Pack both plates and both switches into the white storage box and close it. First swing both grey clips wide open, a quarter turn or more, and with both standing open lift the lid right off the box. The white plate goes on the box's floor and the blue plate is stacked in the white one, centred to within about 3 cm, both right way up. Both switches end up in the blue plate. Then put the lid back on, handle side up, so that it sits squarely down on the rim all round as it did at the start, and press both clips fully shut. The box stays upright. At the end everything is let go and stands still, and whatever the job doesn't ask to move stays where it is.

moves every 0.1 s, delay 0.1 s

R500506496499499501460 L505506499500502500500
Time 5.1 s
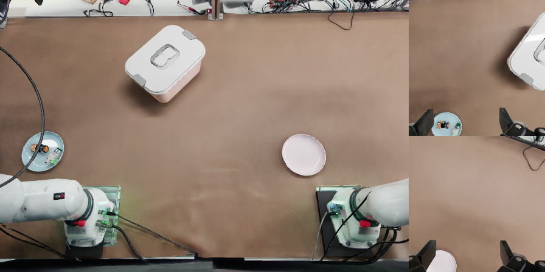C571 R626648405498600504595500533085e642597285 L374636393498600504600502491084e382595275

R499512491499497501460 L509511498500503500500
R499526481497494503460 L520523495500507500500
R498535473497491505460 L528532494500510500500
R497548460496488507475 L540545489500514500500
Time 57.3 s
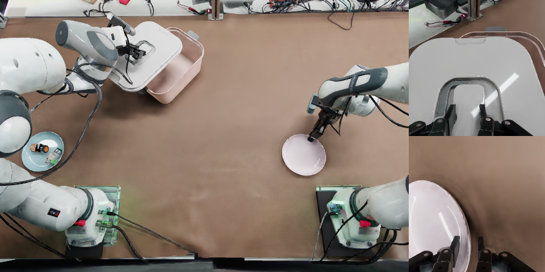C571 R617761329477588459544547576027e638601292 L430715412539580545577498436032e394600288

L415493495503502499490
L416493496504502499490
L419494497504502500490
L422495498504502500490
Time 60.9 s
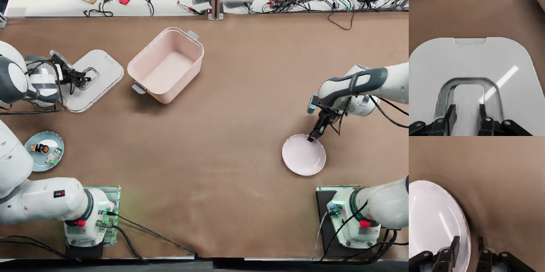C571 R617761329477588459544547576027e638601292 L356759409542579546574500433032e371619315

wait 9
L500500498
L500500498
L500500499
L500500500
L501500500499500500514
L500500500499500500511
L501500500499500500511
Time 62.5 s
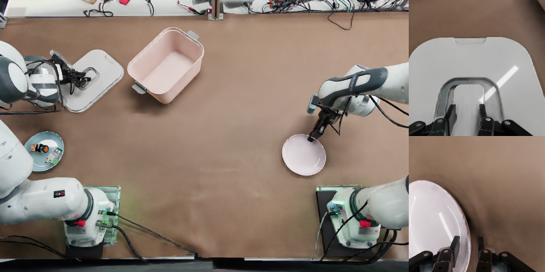C571 R617761329477588459544547576027e638601292 L356759409541579546574500433037e371619315

hold
L502491500
L502483500
L505468500498499499500
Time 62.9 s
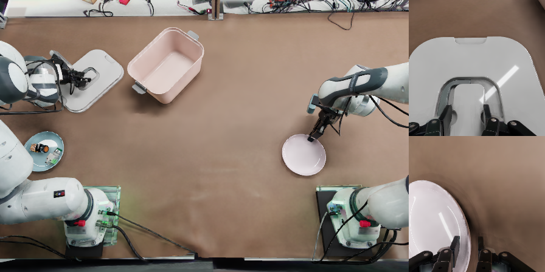C571 R617761329477588459544547576027e638601292 L355759409541579546574500433043e371619315

L508455498498498499500
L523451493494491498500
L537452486490486496500
L558453479485478495500
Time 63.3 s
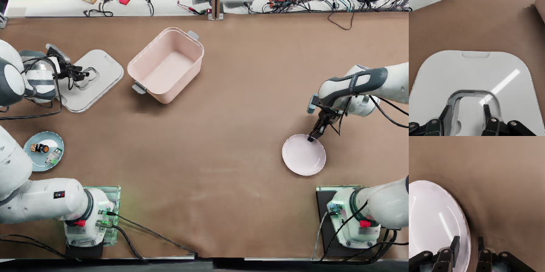C571 R617761329477588459544547576027e638601292 L358750412539579547579498439043e374614311

L571453476482473493500
L575453475481471493500
L558462478486478494500
L551464479487480495500
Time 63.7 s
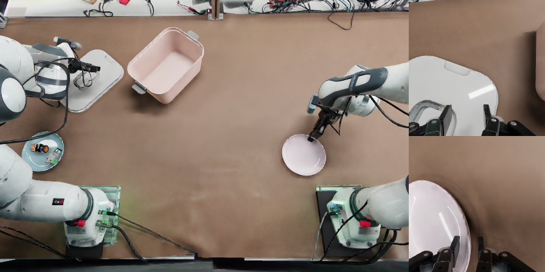C571 R617761329477588459544547576027e638601292 L380736408531585543593482468043e384605299

L534473481490484496500
L537472483488481495486
L533475485491484495486
L541472485490482494487
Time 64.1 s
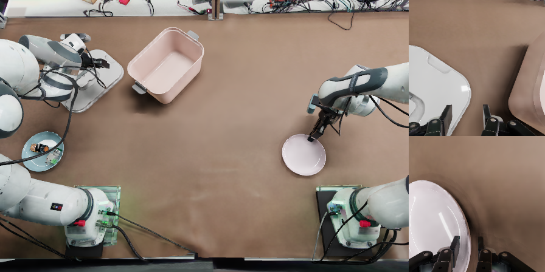C571 R617761329477588459544547576027e638601292 L391730405529587540596475486036e387601292

L536474486491484495500
L545469484490480493500
L534474486493484494500
L542470485492480492500
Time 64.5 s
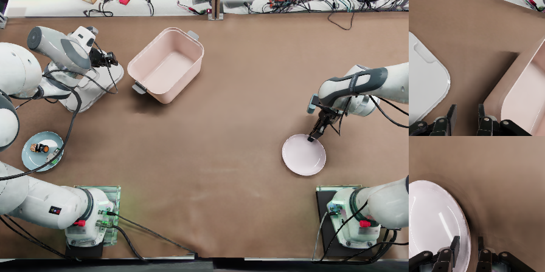C571 R617761329477588459544547576027e638601292 L404724403527589537594468507030e389599286

L531476486494485494500
L544470484492479490500
L557465482491473487500
L565461481491470485500
